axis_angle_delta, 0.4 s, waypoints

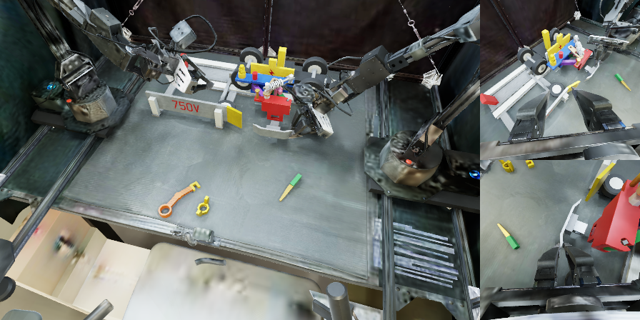R 26 -157 52, -26 61 -75, 91 42 2, 5. L 50 96 181, 58 -59 -57, -71 -71 0, 45. Camera -563 -161 708, 57 15 -81, 25 -97 -1

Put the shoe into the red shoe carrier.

right position: 0.5 0.6 0.5; rotation: 0.99 -0.10 0.04 1.1; gripper: 0.0
left position: 0.0 0.0 0.0; rotation: 0.75 -0.52 -0.41 0.1; gripper: 4.5
